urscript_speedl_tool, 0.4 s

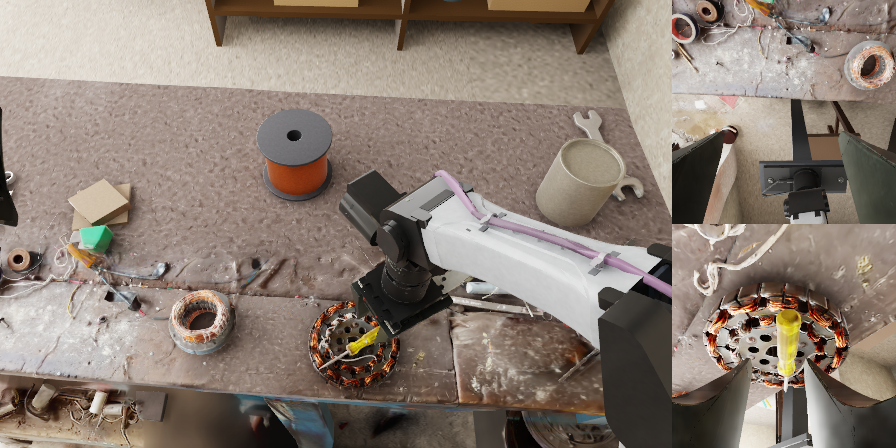R 50 655 264, -2 100 2, 52 3 -86, 40. L -363 396 277, 0 89 46, 100 1 -3, 87. Camera 715, 0 84 55, 100 0 0

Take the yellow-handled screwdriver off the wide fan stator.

speedl(in_tool([0.000, 0.002, 0.002, -0.01, -0.01, 0.00]), a=5) # right
rq_move(137) # right
speedl(in_tool([0.000, 0.000, 0.000, 0.00, 0.00, 0.00]), a=5) # left
rq_move(0) # left
